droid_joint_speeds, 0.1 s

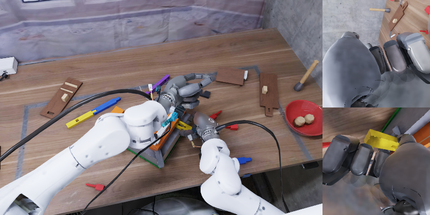R joints -61 -20 -41 -128 -51 -78 11, 483 -97 74, 36 36 -86, -67 74 4, 28, tips -31 -139 247, -30 -176 249, -8 -135 151, 11 -139 143, 32 -146 135. L joints 15 40 61 -122 -82 26 37, 504 -163 306, 5 -100 6, 69 -1 -72, 26, tips -21 150 239, -20 183 240, 0 141 147, 18 145 139, 35 150 128. Camera 48 86 883, 55 -12 -83, -21 -98 0

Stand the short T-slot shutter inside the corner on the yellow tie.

[-0.04, -0.03, 0.01, -0.06, 0.00, 0.01, 0.01, 0.53, -0.015, 0.036, 0.009, -0.015, -0.051, 0.012, 0.000, 0.000, 0.000, 0.000, 0.000, 0.000, 0.000, 0.000, 0.000, 0.00, 0.00, 0.00, 0.00, 0.00, 0.00, 0.00, 0.74, 0.000, 0.000, 0.000, 0.000, 0.000, 0.000, 0.000, 0.000, 0.000, 0.000, 0.000, 0.000, 0.000, 0.000, 0.000]
